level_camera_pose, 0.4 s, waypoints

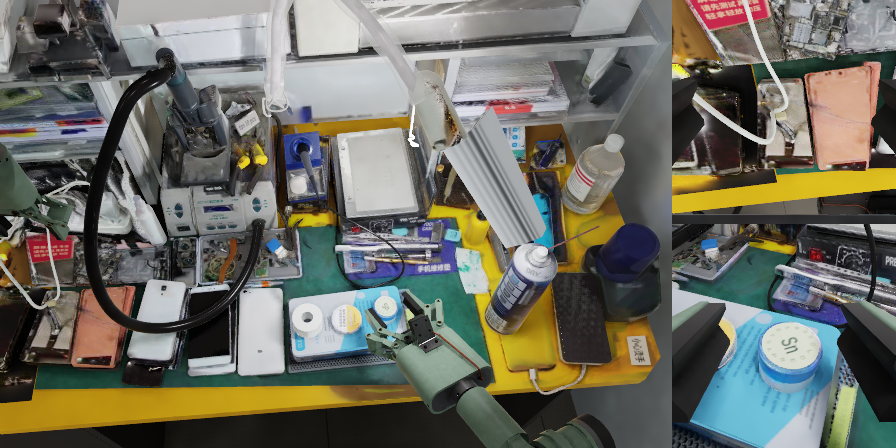R 85 852 370, -41 44 79, 89 1 46, 54. L -457 764 455, 0 100 2, 100 0 -7, 75. Camera 941, 0 85 52, 100 0 0
R521713343459544579589501546054 L386691364500600502600500493075

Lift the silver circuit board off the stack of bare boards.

R518707344453543577586501551075
